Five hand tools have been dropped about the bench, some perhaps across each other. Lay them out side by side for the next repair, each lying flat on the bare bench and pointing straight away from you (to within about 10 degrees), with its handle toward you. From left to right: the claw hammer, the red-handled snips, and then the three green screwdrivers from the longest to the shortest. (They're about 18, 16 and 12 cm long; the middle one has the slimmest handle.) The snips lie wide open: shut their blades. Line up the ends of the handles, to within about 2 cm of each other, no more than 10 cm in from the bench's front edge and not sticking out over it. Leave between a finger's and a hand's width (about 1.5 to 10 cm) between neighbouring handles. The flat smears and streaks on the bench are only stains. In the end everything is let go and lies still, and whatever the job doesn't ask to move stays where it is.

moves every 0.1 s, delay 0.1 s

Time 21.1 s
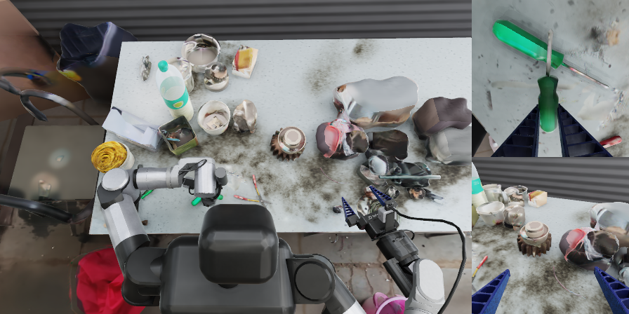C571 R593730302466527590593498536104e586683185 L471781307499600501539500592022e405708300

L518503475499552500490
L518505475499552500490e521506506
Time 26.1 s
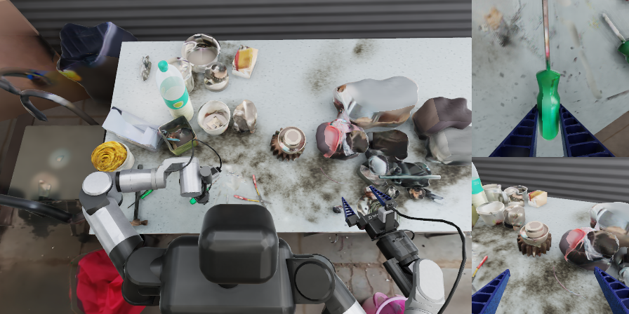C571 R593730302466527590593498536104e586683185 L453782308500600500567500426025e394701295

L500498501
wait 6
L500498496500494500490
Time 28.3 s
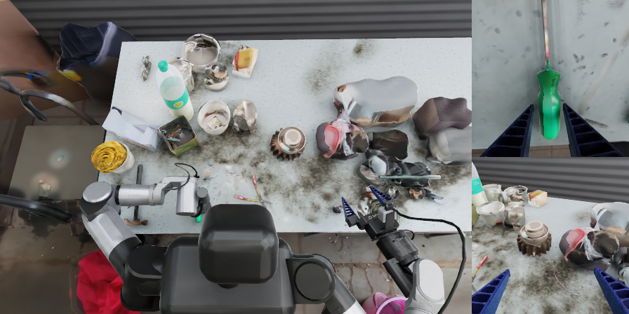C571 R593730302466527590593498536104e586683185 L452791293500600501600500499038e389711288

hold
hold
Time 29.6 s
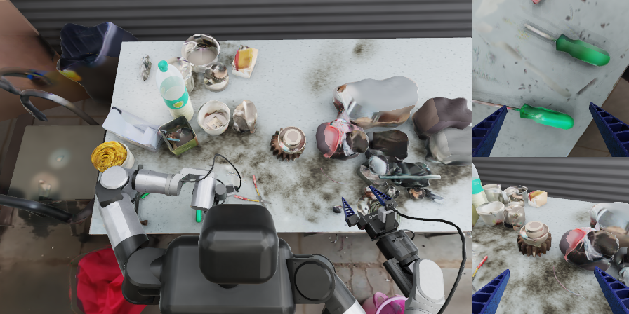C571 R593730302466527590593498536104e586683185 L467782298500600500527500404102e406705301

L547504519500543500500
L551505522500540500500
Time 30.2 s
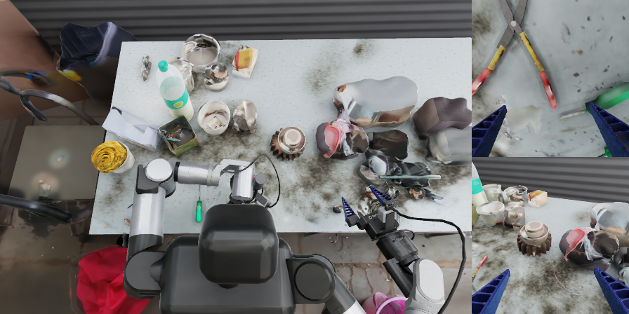C571 R593730302466527590593498536104e586683185 L499786310500600500442500419102e437706306

L523502512500509500500
L510501506500504500500
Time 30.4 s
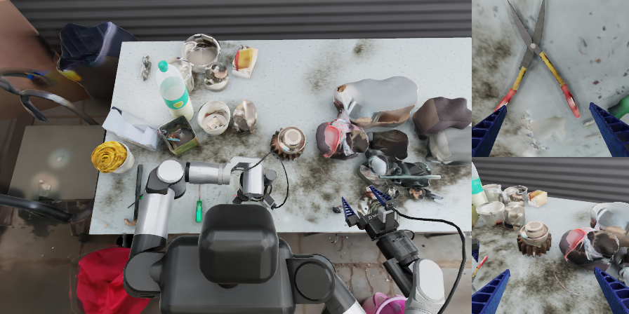C571 R593730302466527590593498536104e586683185 L505787313499600500433499425102e444706305

L504500502
hold
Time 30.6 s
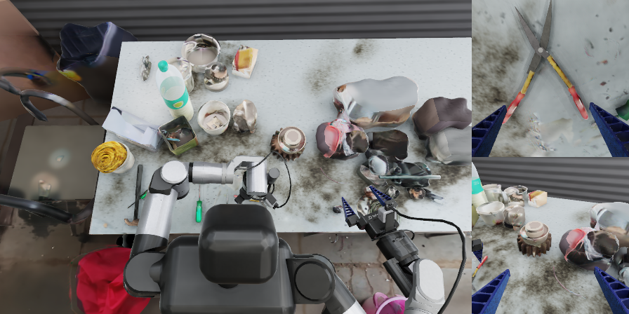C571 R593730302466527590593498536104e586683185 L507787313499600500432499427102e446706305

hold
hold
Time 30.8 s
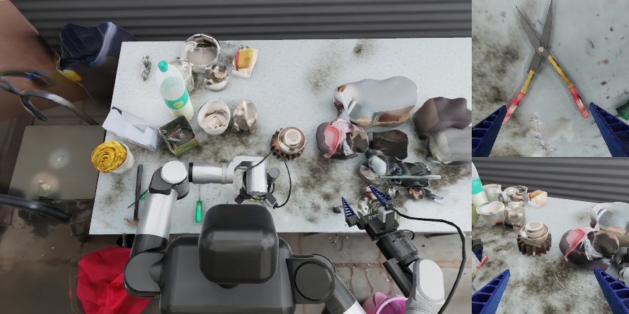C571 R593730302466527590593498536104e586683185 L507787314499600500432500427102e446706305

hold
L501504499500499499500
L501509498
L500512498
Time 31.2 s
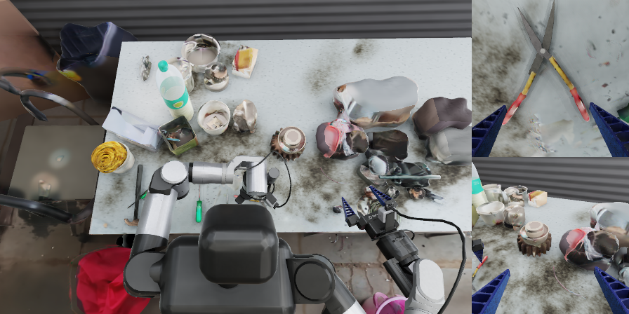C571 R593730302466527590593498536104e586683185 L507788313500600500432500426102e446707305

L500512499500499500500
L500509500
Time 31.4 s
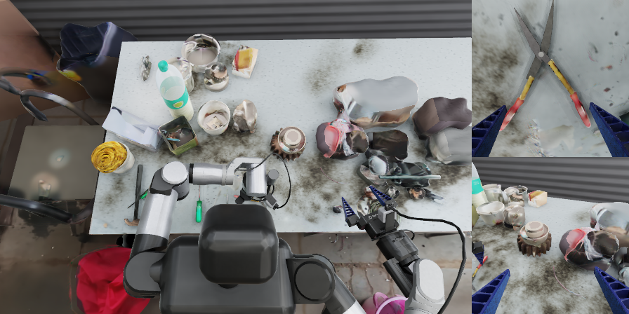C571 R593730302466527590593498536104e586683185 L507790313500600500433500426102e446708304

L500506500
L500503501500500500460
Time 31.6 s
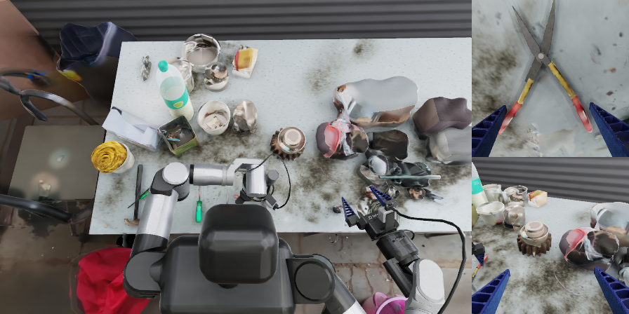C571 R593730302466527590593498536104e586683185 L507792313500600500433500426102e446709304

L499502501500500500460
L500501500500500500460
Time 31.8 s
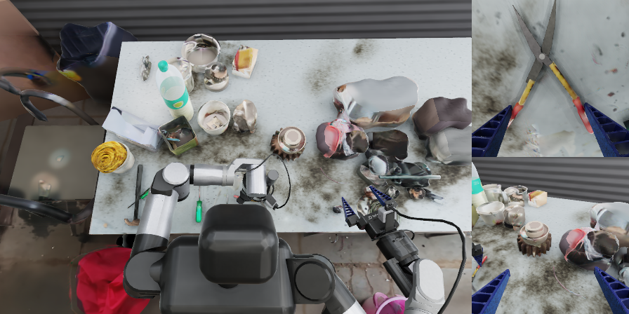C571 R593730302466527590593498536104e586683185 L507792313500600500433500426079e446709304

L500501500500500500460
L500501500500500500460
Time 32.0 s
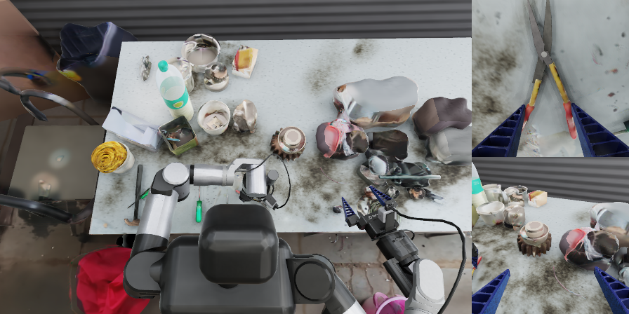C571 R593730302466527590593498536104e586683185 L507792313500600500433500426049e446709304

L500500500500500500460
L500500500500500500469
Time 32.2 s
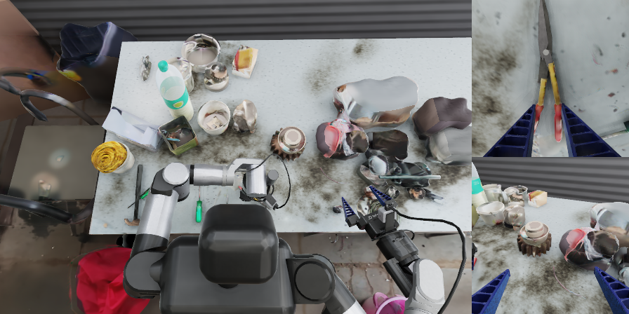C571 R593730302466527590593498536104e586683185 L507792313500600500433500426033e446709304

L500500500500500500469
L500500500500500500469
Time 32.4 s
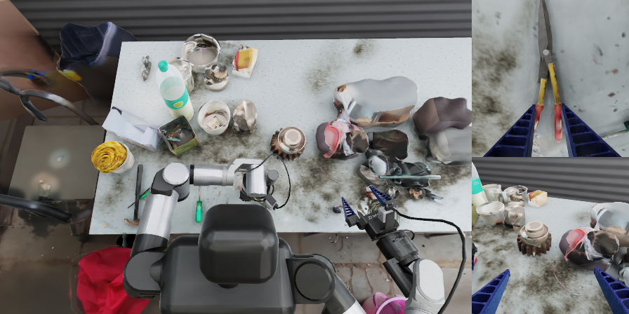C571 R593730302466527590593498536104e586683185 L507792313500600500433500426033e446709304

L500493500
L500485500
L500477501
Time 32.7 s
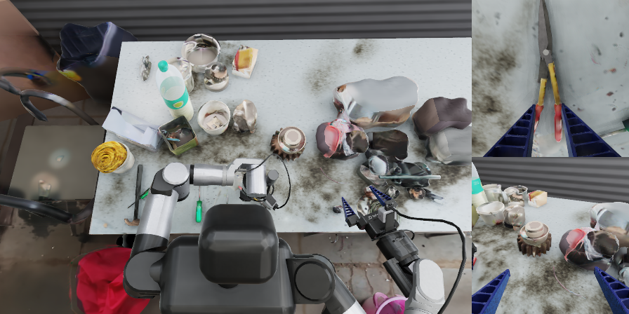C571 R593730302466527590593498536104e586683185 L507791313500600500433500426033e446708304

L500475501
L501481501
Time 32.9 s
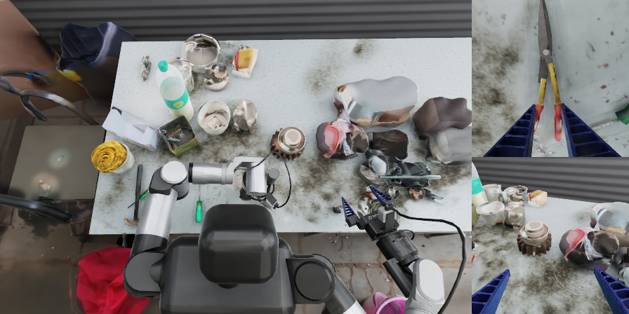C571 R593730302466527590593498536104e586683185 L507786313500600499433500426033e445706305

L501488500
L500494500
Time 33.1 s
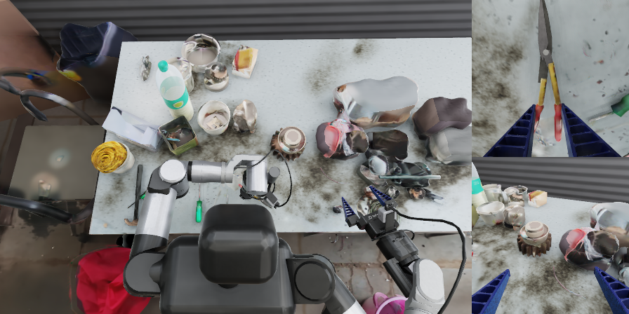C571 R593730302466527590593498536104e586683185 L507783313500600500433500426033e445704305

L500497500e501493501
Le501494501
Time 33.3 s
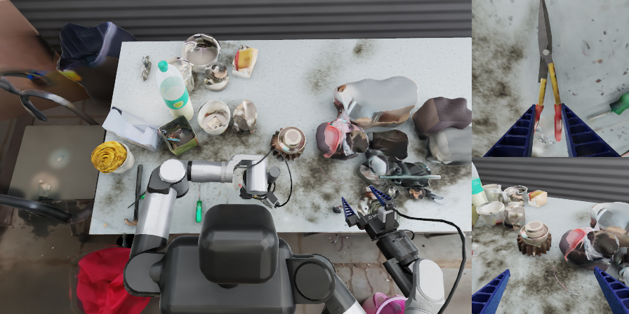C571 R593730302466527590593498536104e586683185 L507782313500600499433500426033e445704306

hold
hold
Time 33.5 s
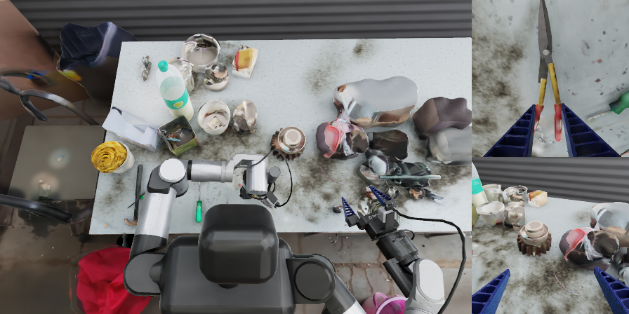C571 R593730302466527590593498536104e586683185 L507782313500600500433500426033e445703306

hold
L493498499500494500490
L486498497500487500490
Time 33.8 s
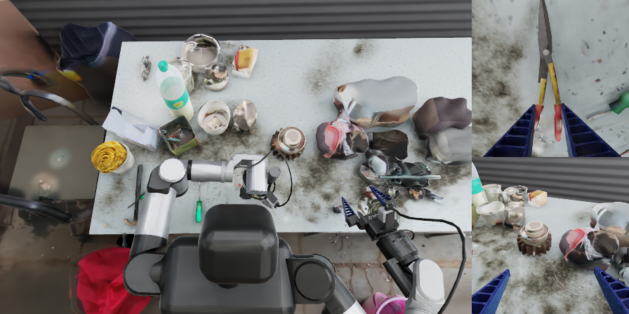C571 R593730302466527590593498536104e586683185 L507782313500600500435500424033e445703306

L471498492500474500490
L459498488500463500490
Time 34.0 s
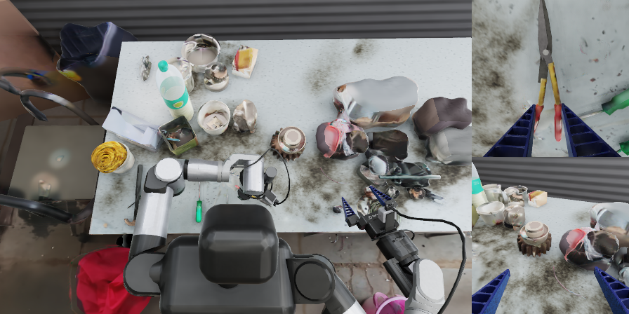C571 R593730302466527590593498536104e586683185 L501781312501600500453500412033e438703306

L452499486500459501490
L450499485500457500490
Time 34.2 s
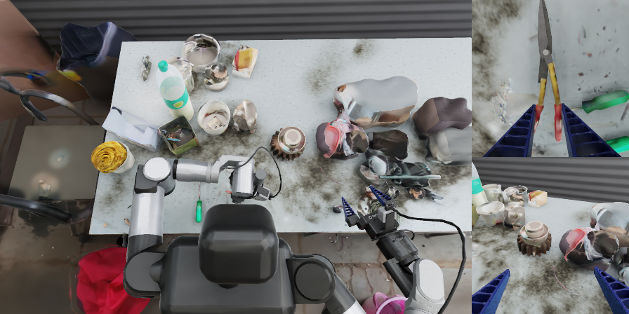C571 R593730302466527590593498536104e586683185 L493781310500600500475500403033e432703307

L449499485500455500490
L450499484499455500490
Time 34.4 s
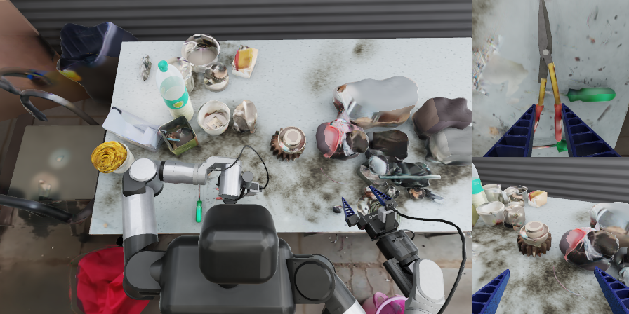C571 R593730302466527590593498536104e586683185 L479781307500600500519500402033e419704305

L450500485500456499490
L449501485500456500490
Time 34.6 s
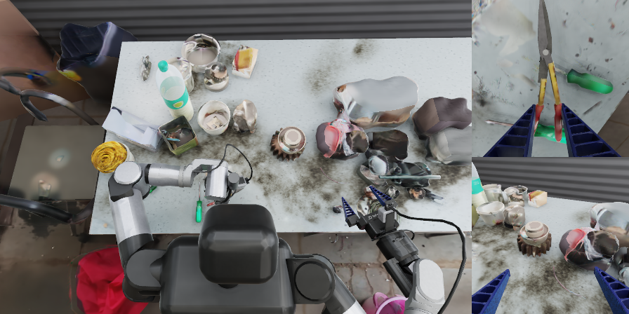C571 R593730302466527590593498536104e586683185 L472781305500600500543500410033e410704303

L450502484500455500490
L451503485500455499490
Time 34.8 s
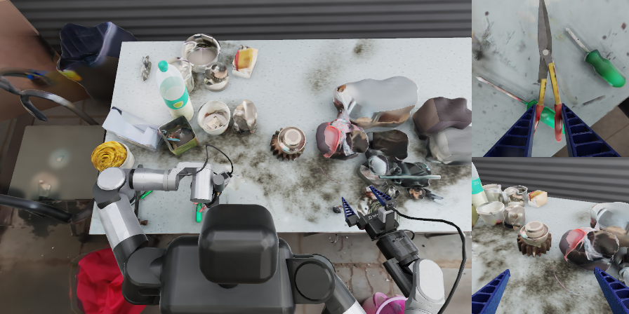C571 R593730302466527590593498536104e586683185 L460781302500600501571501430033e399704297

L451507485500456499490
L451511486500456500490
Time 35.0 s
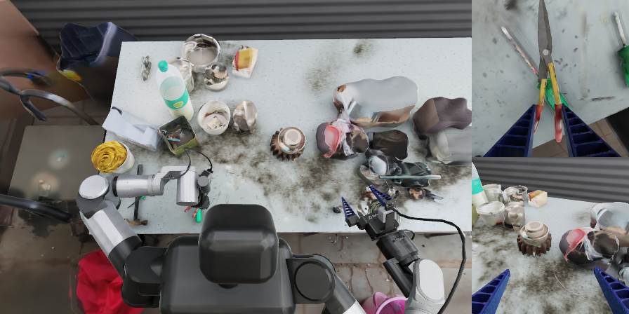C571 R593730302466527590593498536104e586683185 L450782300500600501591500458033e388702290

L466518489499470500490e472504466
L480523493499483500490e485512477
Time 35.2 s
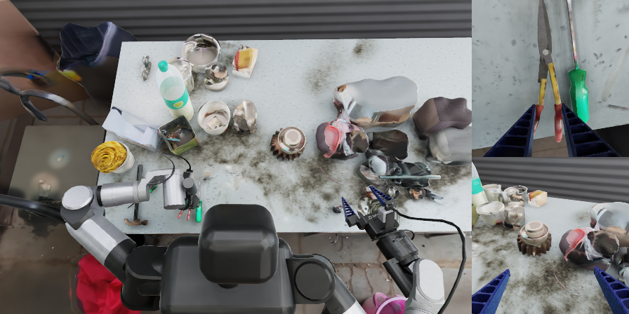C571 R593730302466527590593498536104e586683185 L440785297499600501599501486033e381702283

L492518496499491499490
L496512498
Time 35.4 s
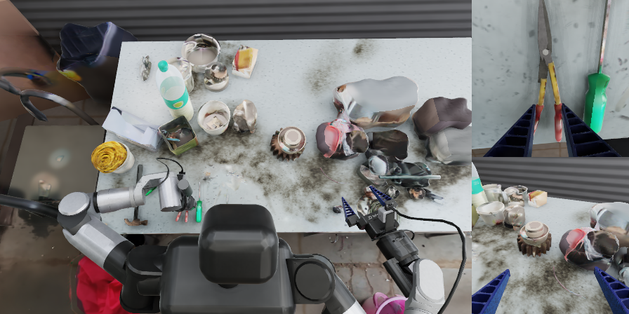C571 R593730302466527590593498536104e586683185 L437789296500600500600500497033e378704279

L499507500500500500514
L500505499500500500514
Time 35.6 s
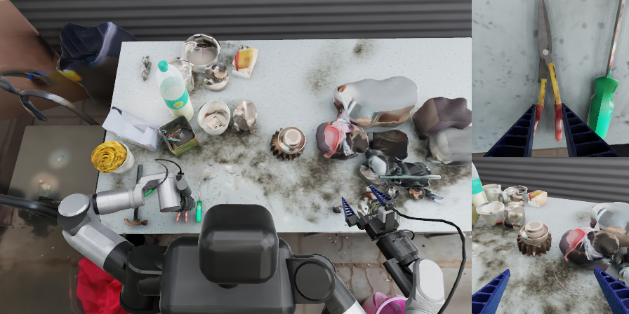C571 R593730302466527590593498536104e586683185 L437791296500600500600500498033e378705278

L501503500500500500511
L501502499
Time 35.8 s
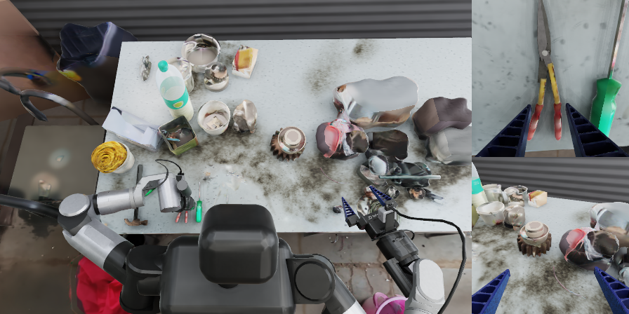C571 R593730302466527590593498536104e586683185 L437792296500600500600500498045e378705278

hold
hold
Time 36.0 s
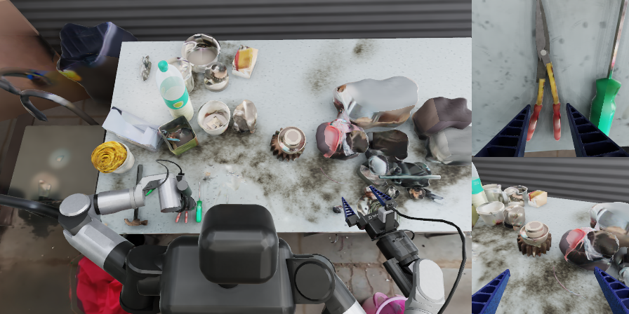C571 R593730302466527590593498536104e586683185 L437792296500600500600500498045e378705278

hold
L498492500
L497484500
L481476501503500500500
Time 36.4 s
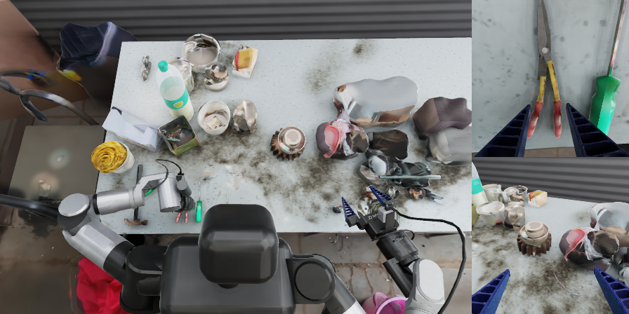C571 R593730302466527590593498536104e586683185 L436790296500600500600500498045e377703277

L465472501505499500500
L451481500505498500488
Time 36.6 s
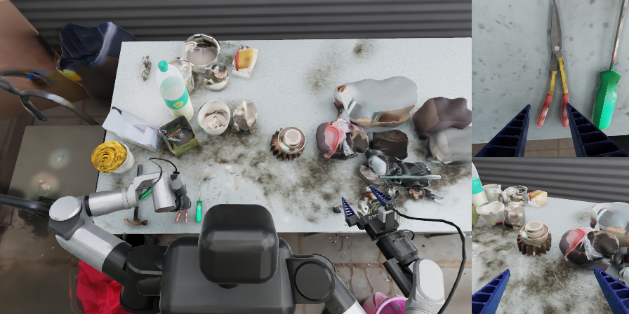C571 R593730302466527590593498536104e586683185 L431785296500600502600500499045e373697273

L443492499506498500488
L438499497506498501493
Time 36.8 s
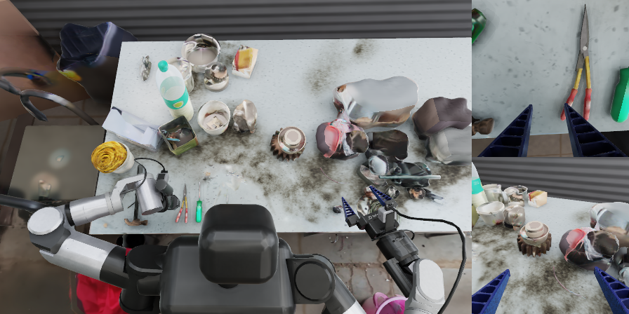C571 R593730302466527590593498536104e586683185 L420781297500600507600500499037e369687264

L438502498506498500500
L440504497505497500500
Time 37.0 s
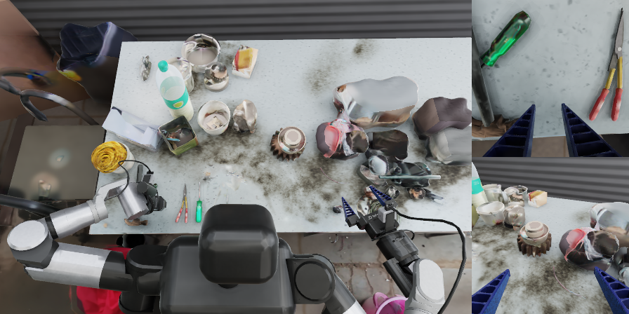C571 R593730302466527590593498536104e586683185 L405781297501599513600499500034e367674252

L442505497505496501500
L460505497503497501500
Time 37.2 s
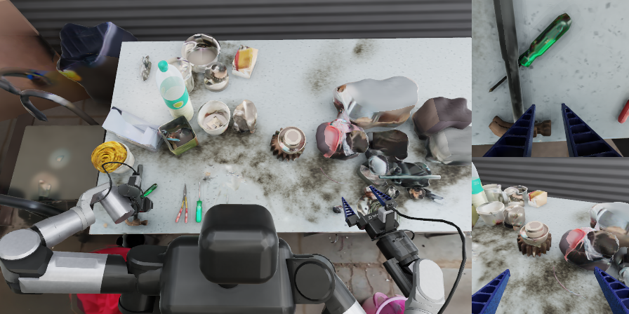C571 R593730302466527590593498536104e586683185 L395782297500599516600499501034e368668248

L474504497502498501500
L489502499
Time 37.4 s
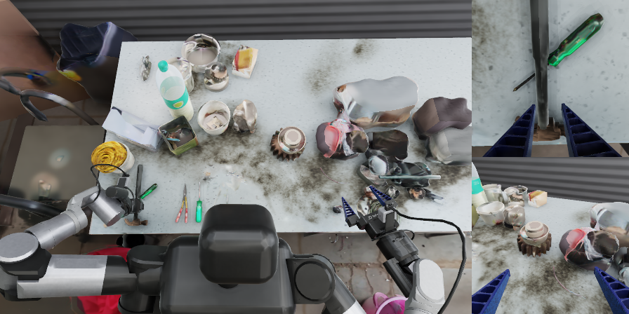C571 R593730302466527590593498536104e586683185 L388783297499598519600500503034e369665246

L495501499e502496503
Le502497504
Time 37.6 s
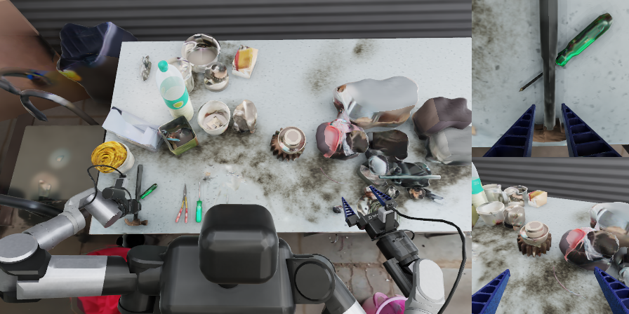C571 R593730302466527590593498536104e586683185 L386783297499598519600500504034e369664246

hold
hold
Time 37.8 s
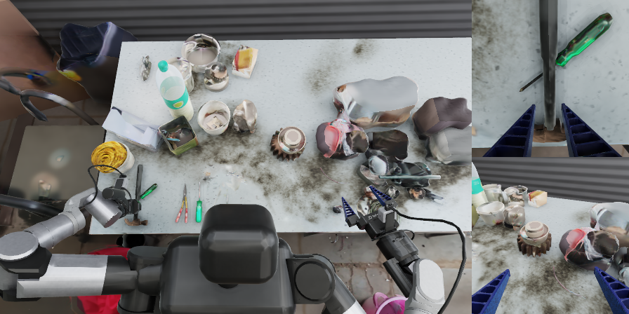C571 R593730302466527590593498536104e586683185 L386783297499598519600500503034e369664246

hold
hold
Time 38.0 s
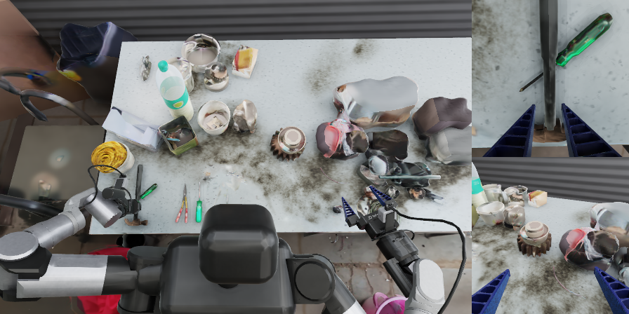C571 R593730302466527590593498536104e586683185 L386783297499598519600500503034e369664246

hold
L501506502
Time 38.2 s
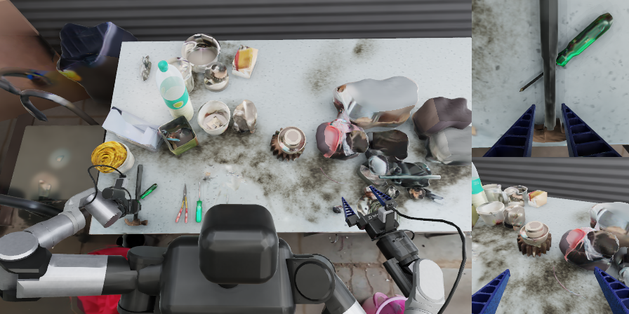C571 R593730302466527590593498536104e586683185 L386783297499598519600500503034e369664246

L502513503500501500500
L502516501
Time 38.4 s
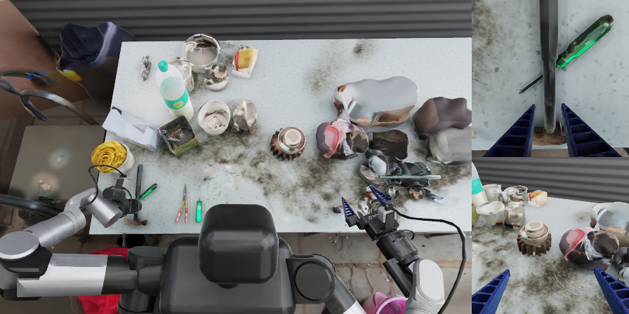C571 R593730302466527590593498536104e586683185 L386785297499598520600500503034e369665247

L500516499
L499513498
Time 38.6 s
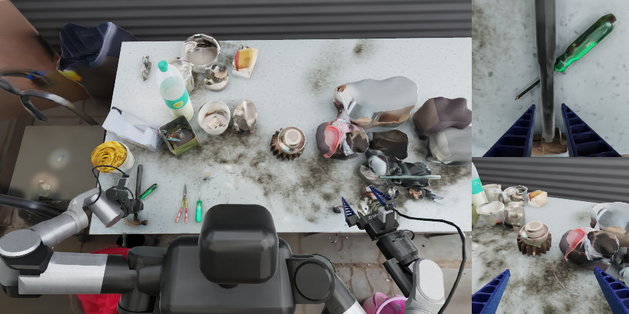C571 R593730302466527590593498536104e586683185 L387788298500598520600500503034e368668248

L499510498
L500505499499500500467
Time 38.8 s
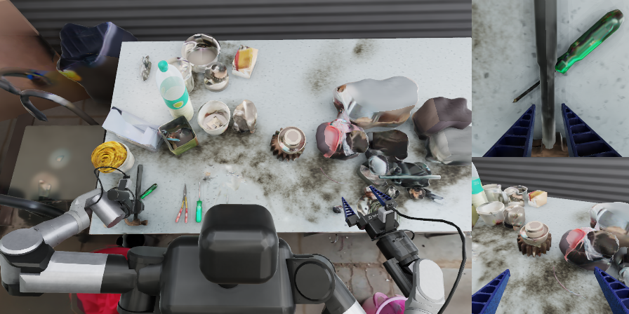C571 R593730302466527590593498536104e586683185 L387790298500598520600500503034e367671248

L500502498499500500467
L500501500500500500482
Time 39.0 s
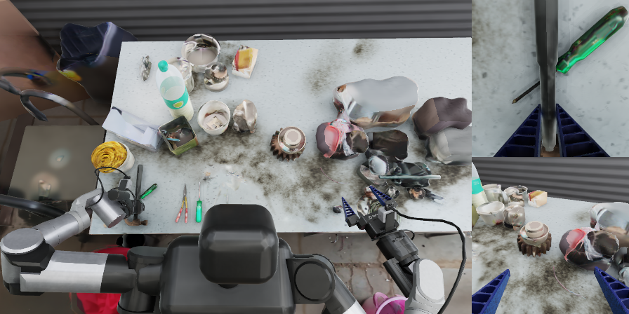C571 R593730302466527590593498536104e586683185 L387791298500598519600500503019e367671249

L500501500500500500482
L500500500500500500482
L500493500
L500485499
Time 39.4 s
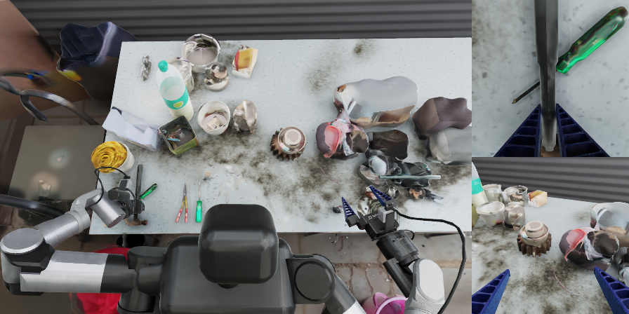C571 R593730302466527590593498536104e586683185 L387791297500598519600500503019e367671248

L500478502
L501475503
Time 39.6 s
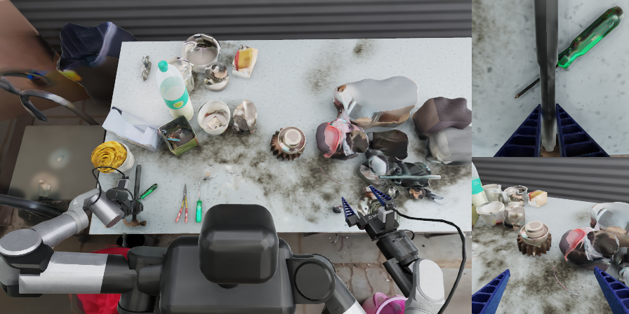C571 R593730302466527590593498536104e586683185 L386788296499598518600500504019e368668248

L501481503
L501488503
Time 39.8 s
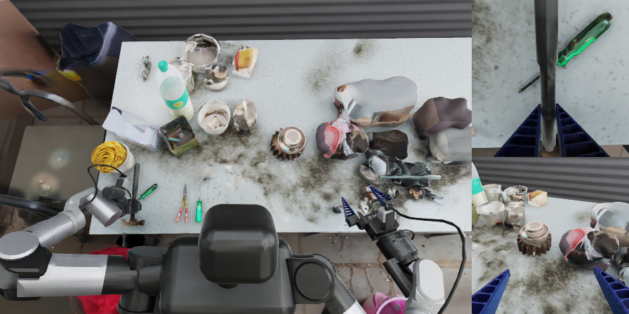C571 R593730302466527590593498536104e586683185 L386783297499598518600500504019e369664246

L502495502
L501498503
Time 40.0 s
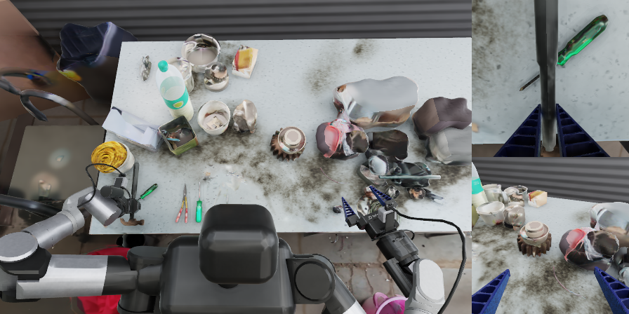C571 R593730302466527590593498536104e586683185 L386781297499598518600500503019e370662246

L501499502
L501498502
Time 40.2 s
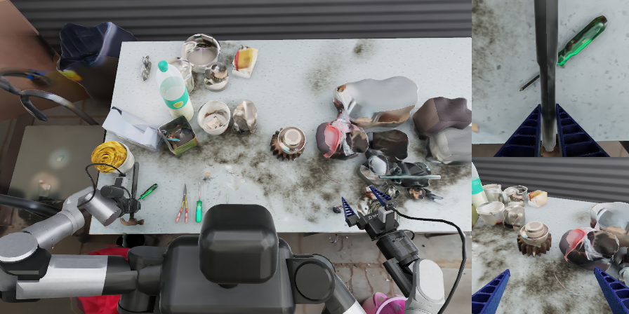C571 R593730302466527590593498536104e586683185 L386781297500598518600500503019e370662246

L501498502
L501499502
hold
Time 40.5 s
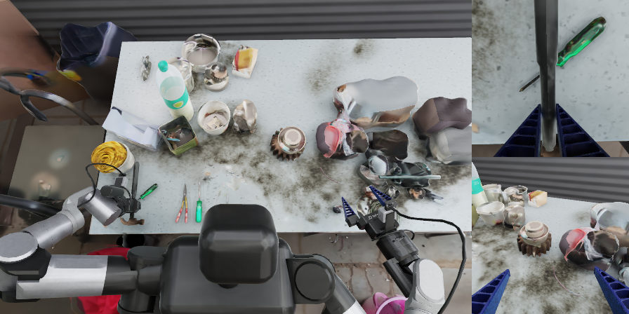C571 R593730302466527590593498536104e586683185 L386781297500598519600500503019e370662246

hold
L510498501
L519497501500498500490
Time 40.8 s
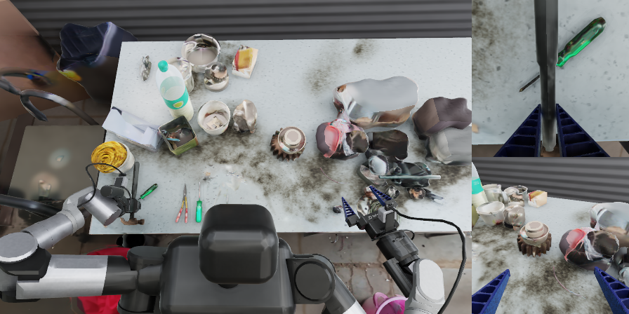C571 R593730302466527590593498536104e586683185 L387781297499598519600500503019e370662246

L539497502500486500490
L553496504500474500490
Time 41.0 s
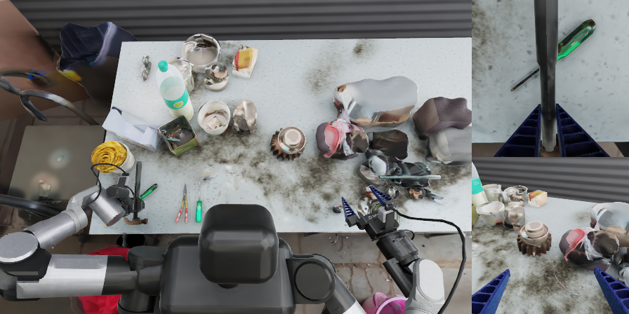C571 R593730302466527590593498536104e586683185 L392780297498598519600501510019e369665247

L557496507501465499490
L551496509501458500490
